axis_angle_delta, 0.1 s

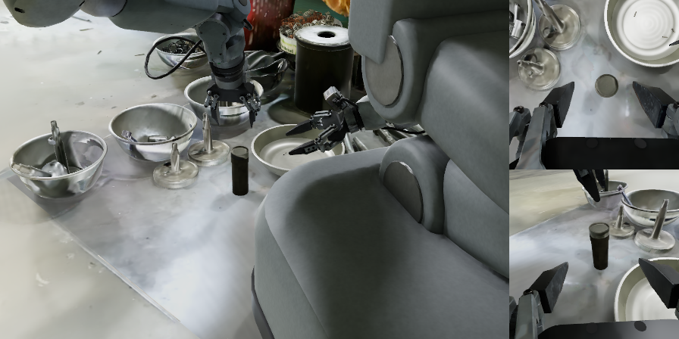R 298 84 125, 26 88 -39, 96 -29 -1, 83. L 335 195 173, 32 -17 -93, -47 -88 0, 68. Camera -673 483 730, 80 -26 -54, -31 -95 0

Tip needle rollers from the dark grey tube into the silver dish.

right position: 0.1 1.4 -1.3; rotation: 0.02 -0.03 1.00 2.1; gripper: 7.0
left position: -0.6 0.0 -0.3; rotation: 0.51 0.54 -0.67 1.5; gripper: 6.8
